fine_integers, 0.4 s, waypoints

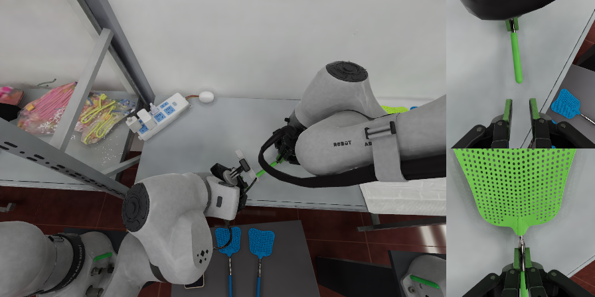R 323 -81 41, -9 11 -99, -78 -62 0, 8. L 223 48 72, 35 -49 -80, -83 -56 -2, 27. Camera 66 71 654, 42 6 -91, 7 -100 -3
32305,-8078,4103,-27656,13393,1968,842,22323,4773,7204,24126,-13012,8221,2708

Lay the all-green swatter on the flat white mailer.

34247,-16038,4702,-29017,10406,1586,24,20993,6601,8204,25103,-12978,6690,2662
